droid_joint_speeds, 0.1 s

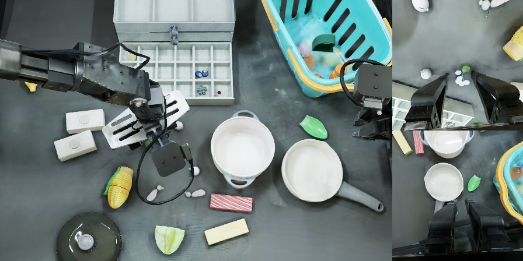R joints -6 -51 59 -2 54 4, 23 -273 146, 7 45 -89, 99 -16 0, 11. L joints 8 19 18 1 52 67, 62 79 13, 1 -1 -100, -49 87 -1, 37. Camera -254 -2 850, 36 -1 -93, 0 -100 1

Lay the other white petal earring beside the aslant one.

[0.00, 0.00, 0.00, 0.00, 0.00, 0.00, 0.84, 0.00, 0.00, -0.01, 0.00, 0.00, 0.00, 0.49]
